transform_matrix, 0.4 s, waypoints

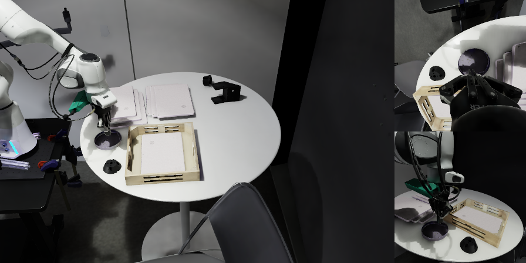R 453 -99 68, 2 -3 -100, 4 100 -3, 7. Camera 828 -1202 1006, 0 76 -65, 100 0 0
matrix: -0.999 0.040 0.023 0.453 0.040 0.999 -0.031 -0.099 -0.025 -0.030 -0.999 0.068; gripper: 0.007

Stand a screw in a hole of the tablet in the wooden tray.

matrix: -1.000 0.013 -0.007 0.448 0.013 1.000 -0.005 -0.103 0.006 -0.005 -1.000 0.014
